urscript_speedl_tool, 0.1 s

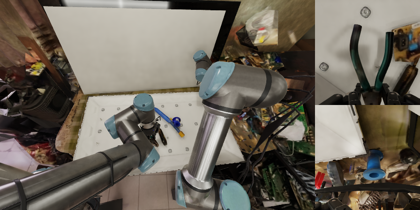R 512 649 658, 74 67 -8, 12 0 99, 88. L 11 682 236, 12 98 -13, 70 0 71, 39. Camera 751, 6 82 57, 100 -7 0

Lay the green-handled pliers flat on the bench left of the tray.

speedl(in_tool([0.000, 0.000, 0.000, 0.00, 0.00, 0.00]), a=5) # right
rq_move(0) # right
speedl(in_tool([0.031, 0.015, -0.005, -0.02, 0.01, -0.18]), a=5) # left
rq_move(254) # left
